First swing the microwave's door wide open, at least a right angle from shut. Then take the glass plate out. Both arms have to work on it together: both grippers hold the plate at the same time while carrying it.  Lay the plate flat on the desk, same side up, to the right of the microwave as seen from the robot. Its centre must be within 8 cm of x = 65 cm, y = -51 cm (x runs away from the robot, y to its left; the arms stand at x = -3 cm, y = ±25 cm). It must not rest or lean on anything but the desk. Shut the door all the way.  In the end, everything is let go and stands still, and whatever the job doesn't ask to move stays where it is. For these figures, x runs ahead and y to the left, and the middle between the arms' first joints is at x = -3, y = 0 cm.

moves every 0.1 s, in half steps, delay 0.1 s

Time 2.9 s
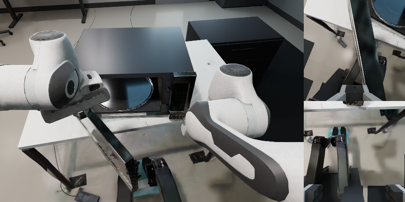C547 R548641335501600499599499516077e563555222 L443624347500600500586500551000e440549228

L531502555500484500500
L535504557498486500500
L533512557500482500500
L528518553500478500500
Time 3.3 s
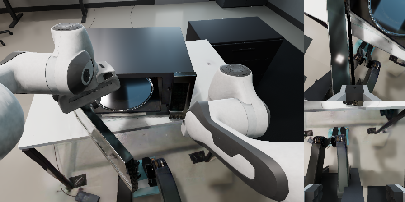C547 R548641335501600499599499516077e563555222 L451625358500600500579500561000e440548240

L519532534500478502500
L508544519500478502500
L496550504500476500500
L494550495500478500500
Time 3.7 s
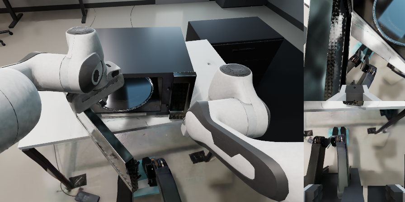C547 R548641335501600499599499516077e563555222 L453632364500600500568500573000e439549248

L487536489500480500500
L481522482502480500500
L472506474502482500500
L471502469500484500500
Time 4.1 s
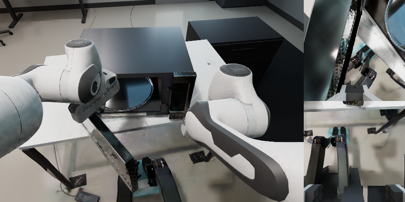C547 R548641335501600499599499516077e563555222 L451639362500600500557500582000e439549248

L465500465498482500500
L461500463500482500500
L455500458500482500500
L452502456500482500500
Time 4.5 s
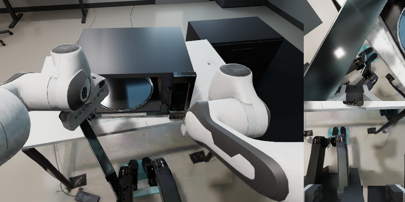C547 R548641335501600499599499516077e563555222 L443639354499600500545500589000e440548241

L447502457500482498500
L445500461500484498500
L445500465500484500500
L443500467500482500500
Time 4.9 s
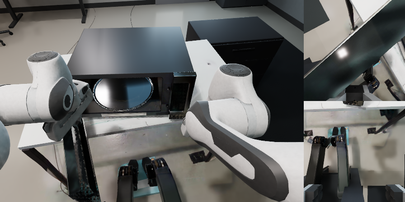C547 R548641335501600499599499516077e563555222 L431639346500600500533500594000e441548233

L440500469500482500500
L438500471500484500500
L436500476500484500500
L435502480500482500500
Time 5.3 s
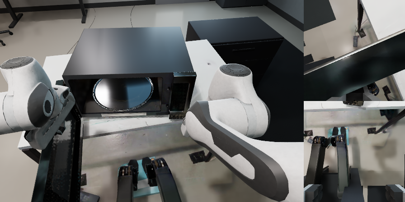C547 R548641335501600499599499516077e563555222 L419639340500600500521500598000e441549228

L441500485500484502500
L451500490500488502500
L462500495500490500500
L478500498500494500500
